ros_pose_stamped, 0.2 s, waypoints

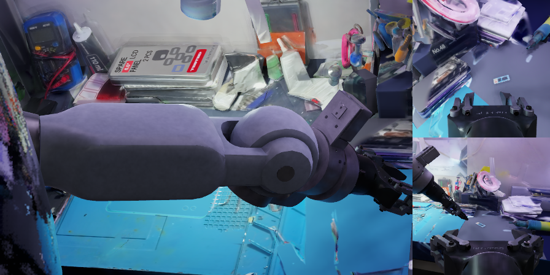R 424 -217 115, 95 16 -27, 17 -99 1, 102. L 615 -109 43, 51 -44 -74, -73 -68 -9, 53. Camera -114 -196 852, 67 33 -66, 24 -94 -23
right_pose: {position: {x: 0.4240, y: -0.2175, z: 0.1147}, orientation: {x: -0.794, y: -0.071, z: -0.602, w: 0.047}}
right_gripper: {position: 0.1018}
left_pose: {position: {x: 0.6148, y: -0.1090, z: 0.0434}, orientation: {x: 0.848, y: -0.388, z: 0.345, w: 0.103}}
left_gripper: {position: 0.0530}

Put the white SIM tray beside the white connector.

left_pose: {position: {x: 0.6069, y: -0.1261, z: 0.0406}, orientation: {x: 0.859, y: -0.354, z: 0.352, w: 0.112}}
left_gripper: {position: 0.0535}
